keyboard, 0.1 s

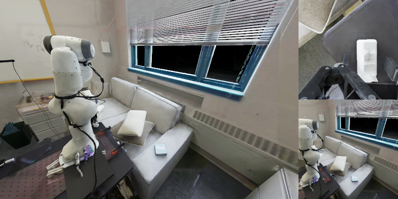R -511 648 712, 9 99 -10, 9 -11 -99, 61. Camera 996, 2 44 90, 100 -4 0

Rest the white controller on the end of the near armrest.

> d1
